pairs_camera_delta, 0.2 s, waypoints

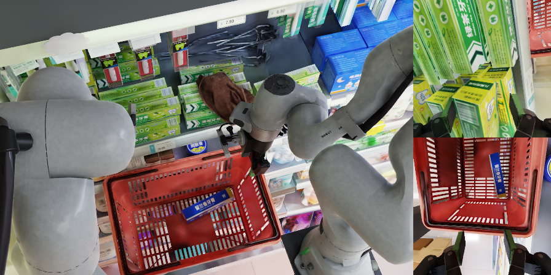R 120 75 1458, -15 58 80, -30 -80 52, 60. L -293 -30 1350, -11 7 99, 5 100 -6, 78. Camera 1250, 0 -49 -87

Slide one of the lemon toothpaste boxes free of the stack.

R: position x=+39 y=-16 z=-27 rotation rx=-0.8 ry=-0.2 rz=+1.2 grip=+5 | L: position x=-7 y=+19 z=-9 rotation rx=-1.8 ry=-1.3 rz=+0.8 grip=+1
